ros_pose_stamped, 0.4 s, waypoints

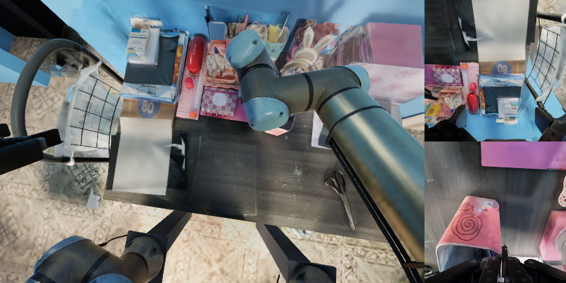R 594 -128 116, -3 -52 -85, 100 -2 -2, 4. L 380 361 439, 49 0 -87, 0 100 0, 88. Camera 364 45 688, 15 9 -98, 13 -99 -7
right_pose: {position: {x: 0.5942, y: -0.1280, z: 0.1155}, orientation: {x: 0.684, y: 0.677, z: -0.201, w: 0.184}}
right_gripper: {position: 0.0037}
left_pose: {position: {x: 0.3803, y: 0.3606, z: 0.4389}, orientation: {x: -0.001, y: 0.967, z: -0.001, w: 0.254}}
left_gripper: {position: 0.0875}

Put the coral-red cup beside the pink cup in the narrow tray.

right_pose: {position: {x: 0.5951, y: -0.1279, z: 0.1298}, orientation: {x: 0.685, y: 0.676, z: -0.199, w: 0.185}}
right_gripper: {position: 0.0000}
left_gripper: {position: 0.0876}
